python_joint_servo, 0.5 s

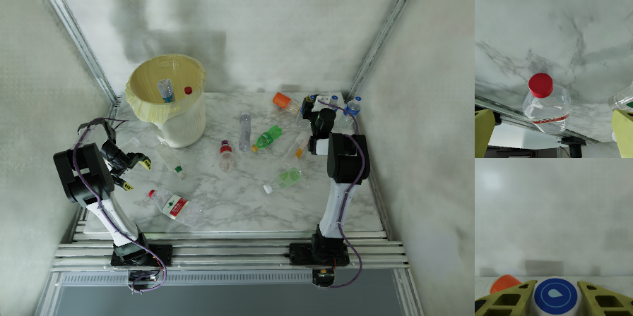R joints -2 122 63 58 -5 2, 578 -334 173, 100 1 -1, 1 -100 -2, 29. L joints 21 109 78 -79 18 -35, 267 344 87, -21 -41 -89, 85 -52 4, 85. Camera -168 -10 963, 51 -2 -86, -1 -100 1
right.servo_j([-0.034, 2.132, 1.107, 1.018, -0.089, 0.038])
right.gripper.move(0.029)
left.servo_j([0.373, 1.897, 1.356, -1.383, 0.317, -0.606])
left.gripper.move(0.085)

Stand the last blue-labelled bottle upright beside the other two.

right.servo_j([-0.041, 2.167, 1.067, 1.106, -0.070, 0.017])
right.gripper.move(0.000)
left.servo_j([0.375, 1.909, 1.323, -1.439, 0.344, -0.615])
left.gripper.move(0.086)
